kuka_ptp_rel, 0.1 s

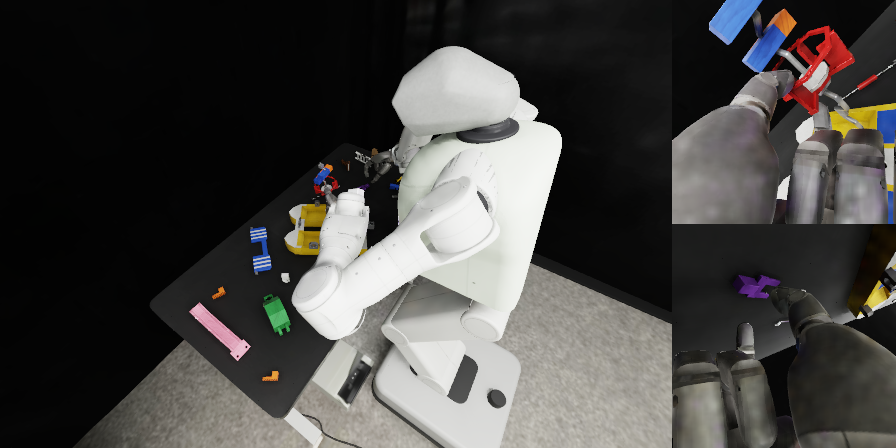R joints 110 -36 -90 88 -6 -49 21, 426 -347 52, 19 38 -91, -83 56 6, 32, tips -47 -76 198, -45 -118 199, -24 -79 96, -4 -83 91, 16 -88 80. L joints 61 -50 7 119 58 -41 23, 418 11 233, 68 -73 5, -9 -15 -98, 30, tips -45 75 197, -45 115 197, -25 76 100, -5 79 94, 14 83 85. Camera -22 656 935, 36 -57 -74, -84 -54 0

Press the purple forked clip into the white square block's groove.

R: PTP_REL {A1 -0.26, A2 -0.73, A3 0.46, A4 -0.33, A5 -1.09, A6 0.09, A7 -0.48}
R: GRIP(31.4)
L: GRIP(15.1)
